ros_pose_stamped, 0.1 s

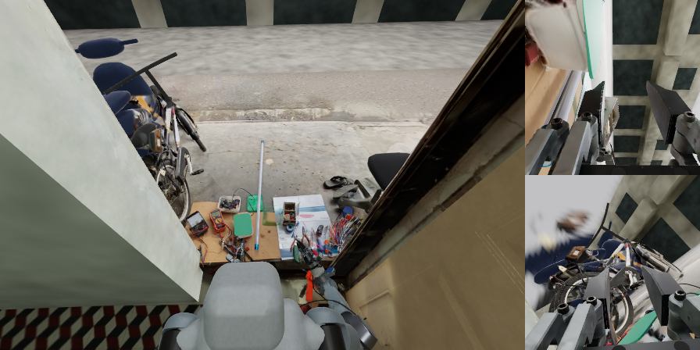R 475 -256 200, 71 54 46, 70 -46 -55, 30. L 536 82 119, 98 -22 -2, 2 -1 100, 36. Camera -76 -37 1345, 70 -1 -71, -3 -100 -1
right_pose: {position: {x: 0.4748, y: -0.2557, z: 0.1996}, orientation: {x: -0.520, y: 0.004, z: -0.677, w: 0.521}}
right_gripper: {position: 0.0303}
left_pose: {position: {x: 0.5365, y: 0.0820, z: 0.1188}, orientation: {x: 0.560, y: 0.445, z: 0.439, w: 0.544}}
left_gripper: {position: 0.0360}

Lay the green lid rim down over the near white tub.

finished: true
